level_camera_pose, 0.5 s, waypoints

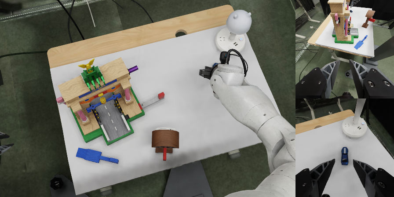R 258 1141 484, 7 86 51, 99 0 -14, 50. L -432 1008 200, 54 78 30, 49 0 -87, 26. Camera 1230, 0 95 32, 100 0 0
R564785371507586551599500486050 L392752300554578530549500413026

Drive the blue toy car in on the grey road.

R565788373508587549599500484050 L392752300555578530548500412027
